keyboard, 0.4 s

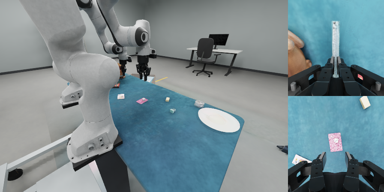R -6 259 729, 0 100 0, 62 0 -78, 40. L -221 362 1135, -4 100 -2, 48 0 -88, 5. Camera 450, 0 49 87, 100 0 0

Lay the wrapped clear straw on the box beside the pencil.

R> x1 L> a46 s39 q33 x5
